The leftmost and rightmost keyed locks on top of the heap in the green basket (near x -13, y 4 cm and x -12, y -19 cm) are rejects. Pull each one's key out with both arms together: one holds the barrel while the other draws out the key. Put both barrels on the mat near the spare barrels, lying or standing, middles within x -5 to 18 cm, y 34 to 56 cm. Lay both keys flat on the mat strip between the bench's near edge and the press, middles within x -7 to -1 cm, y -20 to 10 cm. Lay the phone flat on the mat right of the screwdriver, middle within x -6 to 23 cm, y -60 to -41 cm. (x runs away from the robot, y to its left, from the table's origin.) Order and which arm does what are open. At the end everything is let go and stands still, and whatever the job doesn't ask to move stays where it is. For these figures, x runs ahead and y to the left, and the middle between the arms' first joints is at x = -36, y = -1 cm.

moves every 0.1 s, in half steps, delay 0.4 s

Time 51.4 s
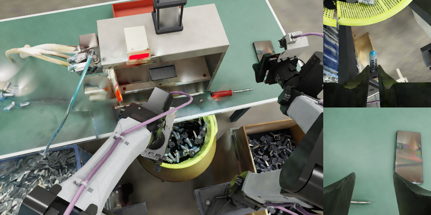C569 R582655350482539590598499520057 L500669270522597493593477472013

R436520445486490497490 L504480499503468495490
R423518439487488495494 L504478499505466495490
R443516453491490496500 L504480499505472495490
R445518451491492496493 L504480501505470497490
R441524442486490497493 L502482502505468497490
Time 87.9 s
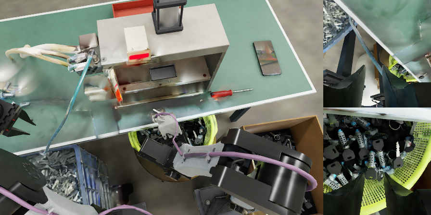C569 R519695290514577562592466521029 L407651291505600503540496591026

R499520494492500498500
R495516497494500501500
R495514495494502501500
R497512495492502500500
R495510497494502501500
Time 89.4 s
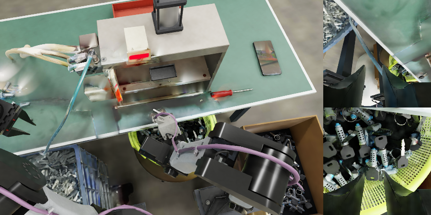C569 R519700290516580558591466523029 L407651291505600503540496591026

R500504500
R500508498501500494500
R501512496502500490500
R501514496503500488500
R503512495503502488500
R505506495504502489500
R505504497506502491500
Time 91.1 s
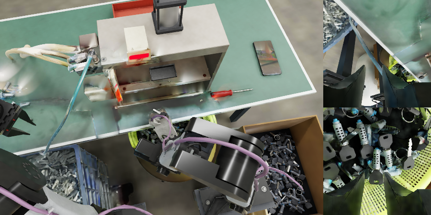C569 R519705289523580555588458524029 L407651291505600503541496591026

R513502499503502495500
R508500500503500495500
R508500500503500495500
R510498500503502495500
R508496500
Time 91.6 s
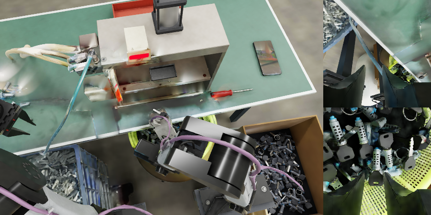C569 R520707289525580555587456524029 L407651291505600503541496591026

R506496501
R508496500
R508498500
R506498499
R504500499
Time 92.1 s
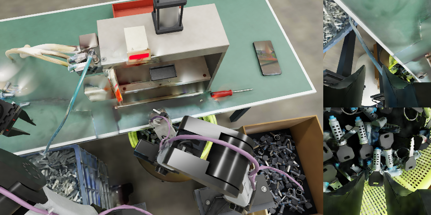C569 R520707289526580554586456524029 L407651291505600503541496591026

hold
hold
hold
hold
hold
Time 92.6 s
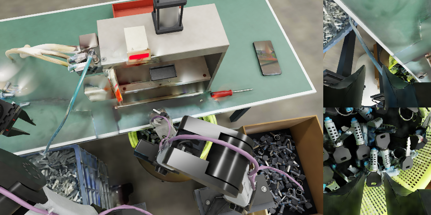C569 R521707289528578555586454522029 L407651291505600503541496591026

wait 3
R503502497496500499500
R503502495
R504502493494502499500
R504504493494502499500
R499504494
R495504495495502503500
R495504495495502503500
R495504497
R495504497
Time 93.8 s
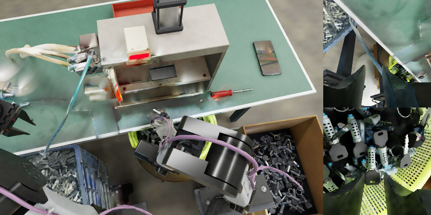C569 R523707288529578555585452523029 L407651291505600503541496591026

R495502497
R494502499
R496500501
hold
hold
hold
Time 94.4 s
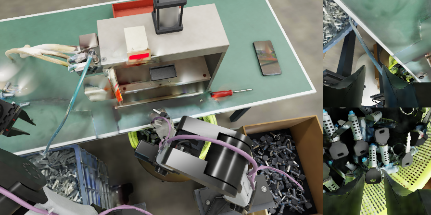C569 R523707287529579553585453523029 L407651291505600503541496591026

hold
R500500500500500500494
R500500500500500500494
hold
hold
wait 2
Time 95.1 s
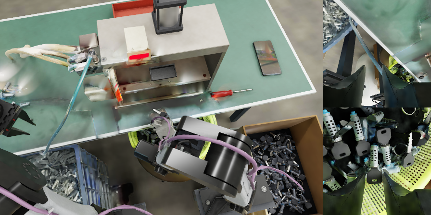C569 R522707287529580553586454523026 L407651291505600503541496591026

R500500500500500500493
R500500500500500500493
R500500500500500500494
R500500500500500500494
R500500500500500500494
R500500500500500500477
hold
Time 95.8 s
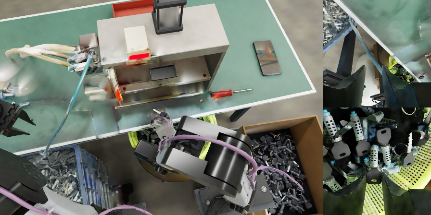C569 R522707287529580553586454523023 L407651291505600503541496591026

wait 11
R498496502
R496494501502500502490
R491486502505498507490
R487478503506498511490
R483464503508496518490
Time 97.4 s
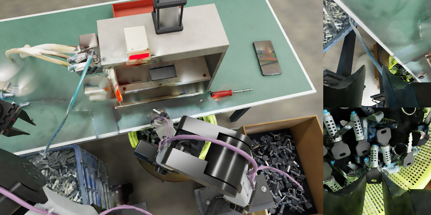C569 R522707287529580553586454523023 L407651291505600503541496591026

R484454499510496521490
R487446493511492523490 L512490492
R488442489511490525490 L524482485
R492446488508486518490 L544468475504498499500
R494452491505482513490 L563454462506496499500
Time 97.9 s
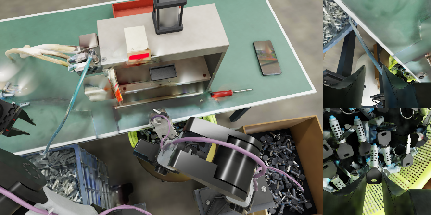C569 R520704288524580555588458522023 L407651291505600503541496591026

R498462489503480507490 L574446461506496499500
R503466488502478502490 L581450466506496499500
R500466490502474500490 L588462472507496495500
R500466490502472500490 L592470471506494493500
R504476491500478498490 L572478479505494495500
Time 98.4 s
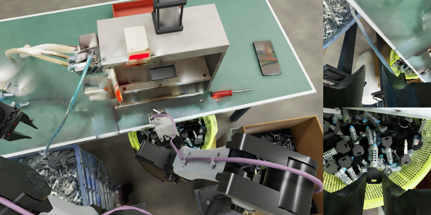C569 R515693288508579561592471525023 L412647286504600503540495591026

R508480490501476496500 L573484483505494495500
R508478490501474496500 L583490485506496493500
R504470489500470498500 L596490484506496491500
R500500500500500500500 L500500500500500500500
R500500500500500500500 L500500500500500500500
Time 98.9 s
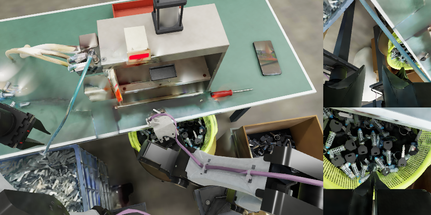C569 R513686287497578563590474536000 L426639281505600507540492591026

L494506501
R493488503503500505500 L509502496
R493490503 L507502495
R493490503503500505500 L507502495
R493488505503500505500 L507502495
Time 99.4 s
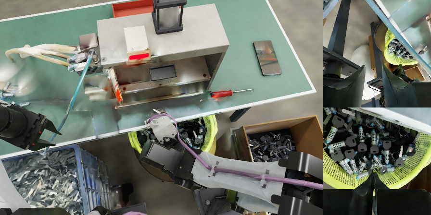C569 R513684287494578562587473542000 L433637280507599508540490591026

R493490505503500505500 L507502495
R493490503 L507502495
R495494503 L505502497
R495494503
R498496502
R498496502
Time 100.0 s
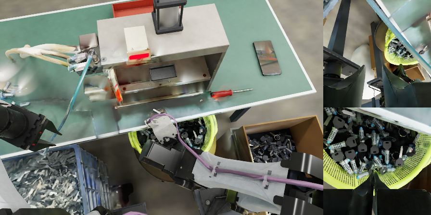C569 R513683287494578562587474542000 L434638280507599508540490591026

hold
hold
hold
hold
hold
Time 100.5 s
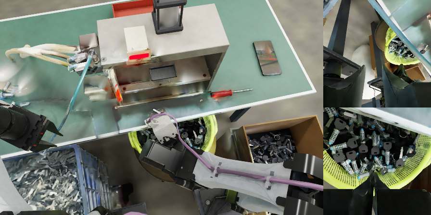C569 R513682287493578562587475542000 L434638280507599508541490591026

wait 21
R510492508498498502514
R521482517494494501511
R539470527489488502520 L502500498
R552468534484482499511 L504500499
R551470529482476498507 L505500497
R549474527480470498511 L516500493500506500493
R543468530481466502510 L526500491500510500493
R538462533484462507506 L535500489500514500495
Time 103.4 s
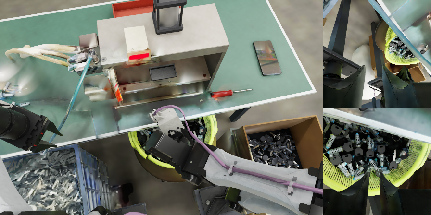C569 R516677291491578562589478540019 L434638280507599508541490591026

R538460531487458512500 L545502483502518500495
R539462529489456514500 L552506478500522500495
R535462526490454516500 L554506477500524500500
R533462526496452520500 L554508477500526500500
R536462524499452522500 L556510475500526500500
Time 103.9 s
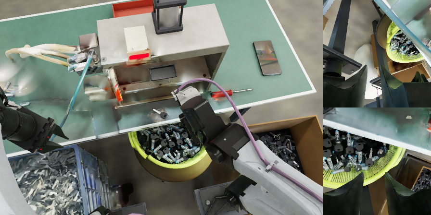C569 R531669300487583554587483547032 L439638278507599508545490589019

R532466521501454523500 L552510478502526500500
R534468522505454524500 L554512479502526500500
R532468521509456526500 L552514478500526498500
R528470520513458525500 L549514480498524498500
R508478520514464521500 L531510488498516498500
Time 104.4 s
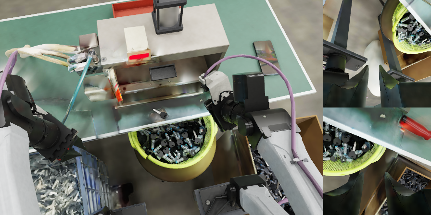C569 R545660305475585547581492558032 L452639273508599507559489580015

R504482519516468522500 L528512492500514498500
R507484514514474521500 L528512494499514496500
R512486513512478519500 L528512492499514496500
R507486514515480517500 L524510493499512496500
R503488515513484517500 L522508494499510496500
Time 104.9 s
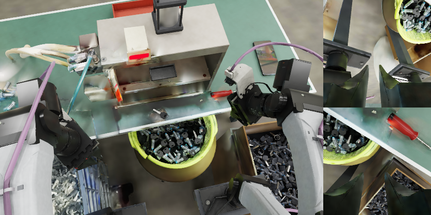C569 R555655307460582542572499570032 L461641269509599507571489569015

R503490513511486517500 L519506496499508496500
R499492512509488516500 L515506499498506498500
R500492510509490516500 L515506499498506498500
R502492511509490516500 L517508497498506498500
R502492511509490516500 L515508497499506496500
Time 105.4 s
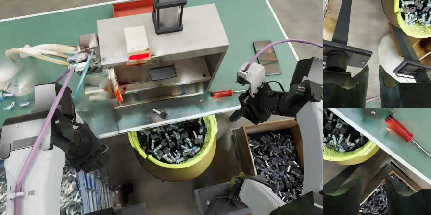C569 R559653308452578541566501575032 L466644267510599506577489563015

R498494510509492514500 L511504498
R494496509510494512500 L506502499
R492496509508496512500 L506502501
R491496506506496511500 L506502501
R491498506506498511500 L504500501
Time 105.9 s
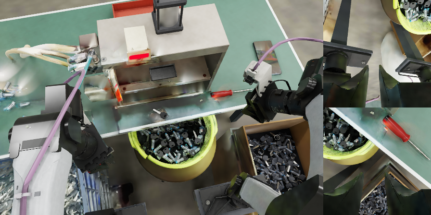C569 R562652309448576540563502577032 L468645266511599505580488559015

R491498506506498511500
R491498504504498511500
R491500502500498508500
R496502501
hold
